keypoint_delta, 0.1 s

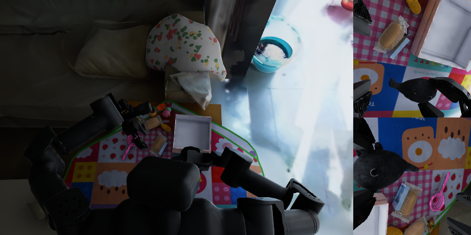R 37 1212 352, -61 77 16, 6 -16 99, 62. L -122 1165 440, 45 86 -24, 16 -35 -92, 73. Camera 1307, 1 90 44, 100 -1 0

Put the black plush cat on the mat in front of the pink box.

R532510493495486532491503452 L496510507516493509500499492
